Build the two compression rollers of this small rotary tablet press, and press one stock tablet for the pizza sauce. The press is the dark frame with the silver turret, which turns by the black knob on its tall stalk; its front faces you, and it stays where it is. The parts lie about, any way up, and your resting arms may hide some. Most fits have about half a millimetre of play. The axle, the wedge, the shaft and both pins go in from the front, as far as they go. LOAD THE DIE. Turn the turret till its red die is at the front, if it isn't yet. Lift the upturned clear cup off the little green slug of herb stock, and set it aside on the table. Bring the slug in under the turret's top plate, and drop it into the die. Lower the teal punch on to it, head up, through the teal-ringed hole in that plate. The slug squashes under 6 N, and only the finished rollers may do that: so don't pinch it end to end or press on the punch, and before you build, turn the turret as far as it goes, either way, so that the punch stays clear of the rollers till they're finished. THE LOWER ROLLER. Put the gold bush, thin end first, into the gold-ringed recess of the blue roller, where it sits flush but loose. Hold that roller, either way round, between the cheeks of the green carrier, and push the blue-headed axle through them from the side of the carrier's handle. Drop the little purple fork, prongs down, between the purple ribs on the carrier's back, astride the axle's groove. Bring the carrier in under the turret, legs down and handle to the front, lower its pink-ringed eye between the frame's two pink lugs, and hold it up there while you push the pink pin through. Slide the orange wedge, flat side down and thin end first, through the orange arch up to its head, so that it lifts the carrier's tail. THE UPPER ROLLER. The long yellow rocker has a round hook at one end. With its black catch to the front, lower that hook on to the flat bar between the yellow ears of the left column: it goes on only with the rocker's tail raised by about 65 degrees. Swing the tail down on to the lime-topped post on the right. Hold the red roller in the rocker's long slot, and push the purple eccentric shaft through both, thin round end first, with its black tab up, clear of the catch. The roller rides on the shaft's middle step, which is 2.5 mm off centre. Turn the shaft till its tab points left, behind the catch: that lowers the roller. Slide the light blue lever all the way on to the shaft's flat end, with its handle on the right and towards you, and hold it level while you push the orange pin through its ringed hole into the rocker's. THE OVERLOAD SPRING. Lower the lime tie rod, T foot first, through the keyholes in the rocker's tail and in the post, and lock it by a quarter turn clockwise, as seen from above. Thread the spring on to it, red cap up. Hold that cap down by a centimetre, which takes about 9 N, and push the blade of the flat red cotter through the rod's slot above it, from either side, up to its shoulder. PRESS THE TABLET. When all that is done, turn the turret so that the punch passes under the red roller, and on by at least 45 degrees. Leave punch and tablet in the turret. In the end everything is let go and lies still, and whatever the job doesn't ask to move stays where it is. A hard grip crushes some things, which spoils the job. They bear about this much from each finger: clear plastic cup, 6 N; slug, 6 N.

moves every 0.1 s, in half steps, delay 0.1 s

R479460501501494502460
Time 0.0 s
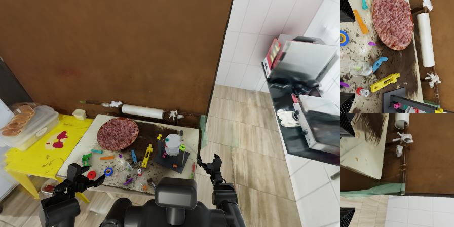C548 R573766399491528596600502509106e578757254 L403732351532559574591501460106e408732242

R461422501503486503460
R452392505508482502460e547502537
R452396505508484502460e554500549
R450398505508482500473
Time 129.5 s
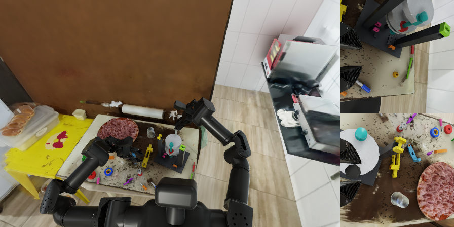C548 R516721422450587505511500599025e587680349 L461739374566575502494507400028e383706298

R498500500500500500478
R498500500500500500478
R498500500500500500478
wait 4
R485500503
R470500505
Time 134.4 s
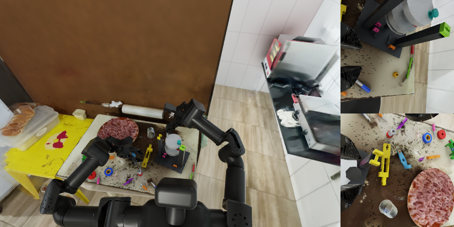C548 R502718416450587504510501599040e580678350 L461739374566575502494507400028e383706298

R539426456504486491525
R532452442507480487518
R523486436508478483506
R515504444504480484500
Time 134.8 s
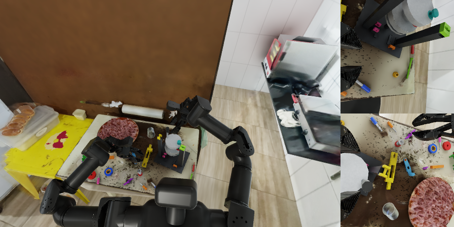C548 R509707406456590502499497600063e587670347 L461739374566575502494507400028e383706298

R513522452503482488500
R517540453505482489500
R517552446503482486500
R510532467502490492500
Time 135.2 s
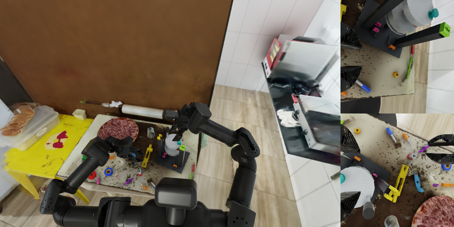C548 R511713395464593499485495599063e592670345 L461739374566575502494507400028e383706298

R509536471502490492500
R513548462502486490500
R513560452503484488500
R511538472502490492500
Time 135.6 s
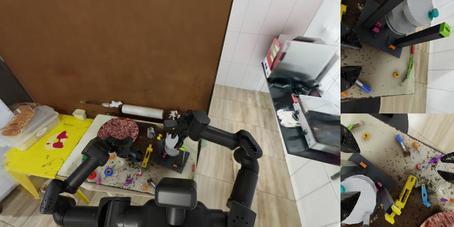C548 R513721388471596498476494597063e596672344 L461739374566575502494507400028e383706298

R511538470502490492500
R513546462502486490500
R513558452503484488500
R509538471501490494500
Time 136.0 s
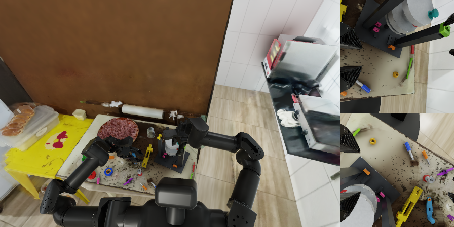C548 R515729380477597498466494594063e599674344 L461739374566575502494507400028e383706298

R509538469499490494500
R512548464502488490500
R513560452503484488500
R509538469502490492500
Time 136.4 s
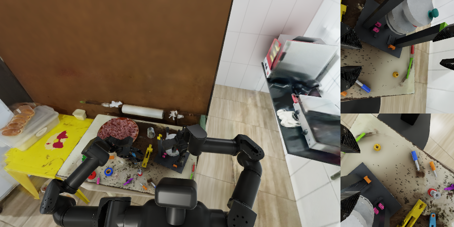C548 R517738373483599498458495591063e600677343 L461739374566575502494507400028e383706298

R510540474501492494500
R511552470502490492500
R512566458500486490500
R508542475501492494500
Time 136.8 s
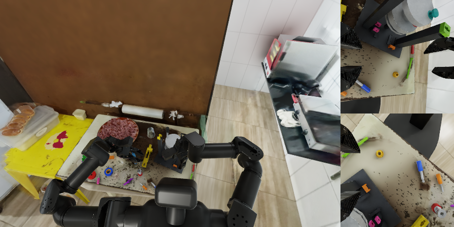C548 R518748367489599498451496587063e601679343 L461739374566575502494507400028e383706298

R505544477501492494500
R505556477501492494500
R508572465500490492500
R507546477499494496500
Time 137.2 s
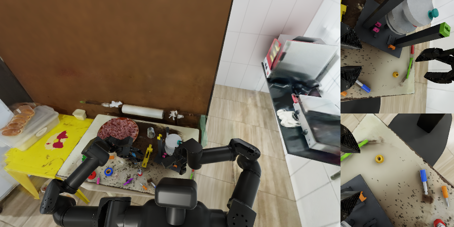C548 R519758362493600499445497584063e601682344 L461739374566575502494507400028e383706298

R507546479499494496500
R504558482501494496500
R506570475499494494500
R504548482499496496500
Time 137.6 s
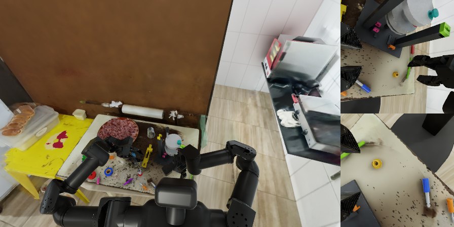C548 R520768359496600500441498581063e599686344 L461739374566575502494507400028e383706298

R506538485499496498500
R502536490500496498500
R503536486
R502528490500496498500
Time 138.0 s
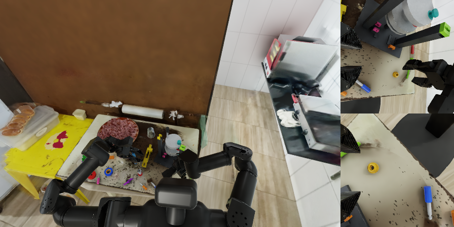C548 R521776356498600500439499579063e598690345 L461739374566575502494507400028e383706298

R504524493
R501520494e496520499
R499516494499498498500
R500516492
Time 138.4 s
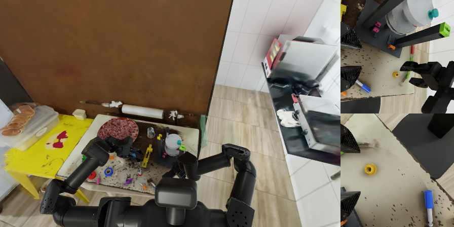C548 R522781355499600500438499578063e598692345 L461739374566575502494507400028e383706298

R501516496
R503516497
R500510498
R500504500
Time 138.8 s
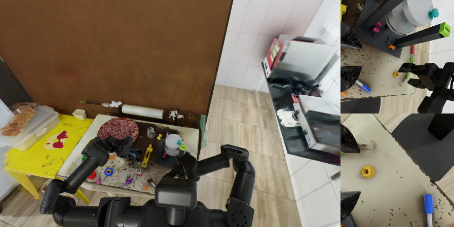C548 R522783354499600499437500578063e597694345 L461739374566575502494507400028e383706298

hold
hold
hold
R500520500502500499482
R500536500502500499482
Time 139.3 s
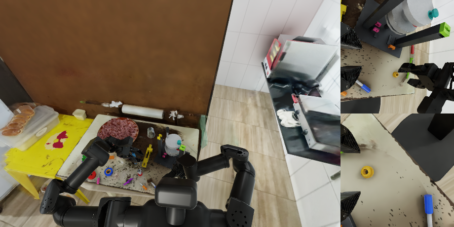C548 R522784354499600500437499578061e597695345 L461739374566575502494507400028e383706298

R501542494500500498486
R500534498500500500495
R501528496
R500516498
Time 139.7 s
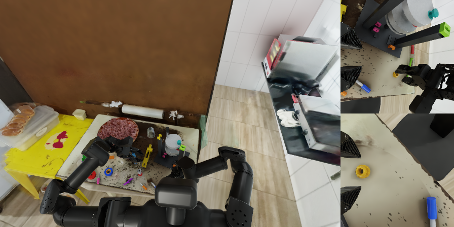C548 R522791354500600501437499578046e595698345 L461739374566575502494507400028e383706298

R500514498
R498514500
R499516498
R499516498
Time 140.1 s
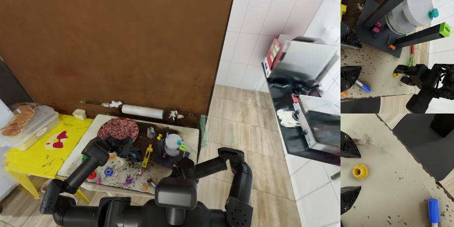C548 R522794354500600501438499578046e595700345 L461739374566575502494507400028e383706298

R500516500502500499500
R500514498
R500508498500500500460
R500504500500500500460
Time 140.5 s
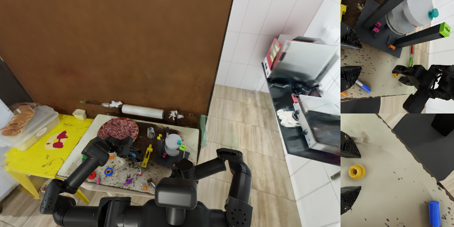C548 R521797354500600502437499578041e594701345 L461739374566575502494507400028e383706298

R500500500500500500464
R500500500500500500482
R500500500500500500482
R500500500500500500482
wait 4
R500488500 L503502497507502497525
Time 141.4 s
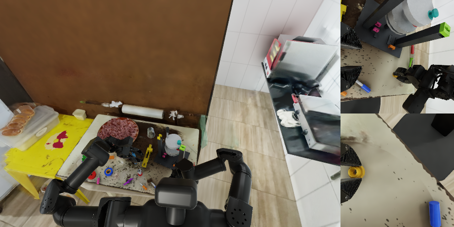C548 R521797354500600502437499578019e594701345 L461739374566575502494507400028e383706297

R500476500 L508502494512504494525
R500468502 L509504488512506493519
R499468504 L509504490514506493507
R500470502 L509504490514504493500
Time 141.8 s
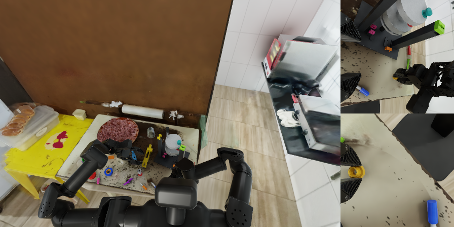C548 R521793354500600502437499578019e595699345 L462739373569572506492516402053e382708293

R495468503497504505490 L510502490512504493500
R493468503491506510490 L510502490514504491500
R491468504491506512490 L510502490514504491500
R491470502491506512490 L511504488514506491500
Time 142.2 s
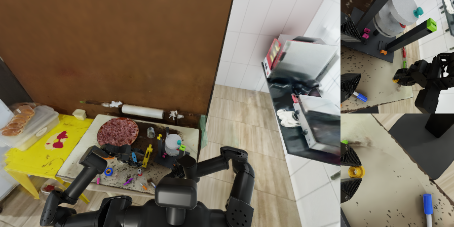C548 R520787354496600498439499579019e598697344 L464739371573568511490526404053e384715287

R494474501494506509490 L509502490512504494500
R491476502491510512490 L509502486516506491500
R486474499485512519490 L514502485523508489500
R487476503487512520490 L514506485519506488500
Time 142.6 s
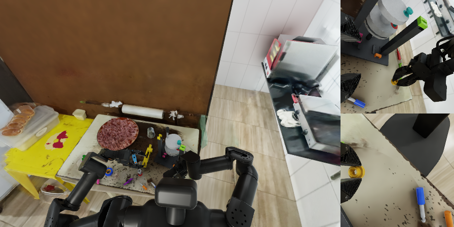C548 R519782353487599492443500582019e603698341 L466740369577562515487538409053e387722281

R485476503487512520490 L514504485522506487500
R482474500483512521490 L516502483526508485500
R487478505488512518490 L511506486519506488500
R487478505488512518490 L511504486519506488500
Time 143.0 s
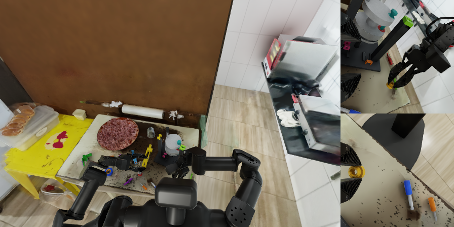C548 R515777353473595483450501587019e609702337 L469740366583552520487554417053e393731273

R484474500485512521490 L514504485524508487500
R488478506487512520490 L513506487519506490500
R488478506487512520490 L513506487519506488500
R485476503485512521490 L514504485524508485500
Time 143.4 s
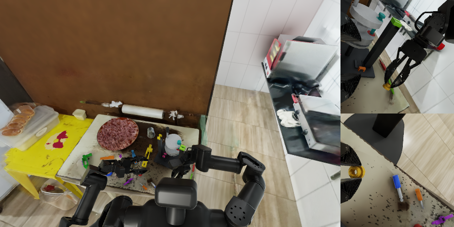C548 R513773353459588477457504590019e613705333 L472740363588542523487568428053e398736269

R487478503488510518490 L511508486519506488500
R489478504486512517490 L513506487521506490500
R485474503483514521490 L516502485524508487500
R488478506488512518490 L513502489519506488500
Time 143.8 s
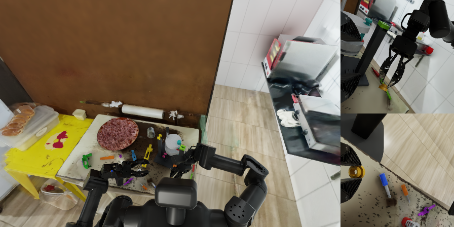C548 R509768352446579471463508593019e616708329 L475741359592530524489580441053e404741266

R489478504488510518490 L512504491521506488500
R485474501485512521490 L515502487526508485500
R488480506488512518490 L513502489519506488500
R489480504486512517490 L513502489521506488500
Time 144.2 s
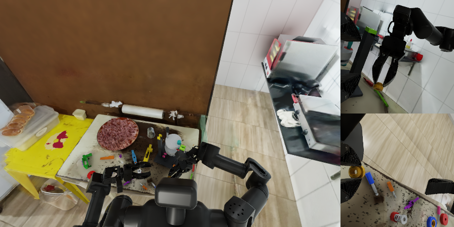C548 R507764353434568469469513594019e618711326 L478742356596518523494589455053e410746267

R485474503485512521490 L515500487525508487500
R491478504488510518490 L512502491519506488500
R489478504486512517490 L512500491521506488500
R485474503485514521490e505528477 L515502487526508485500
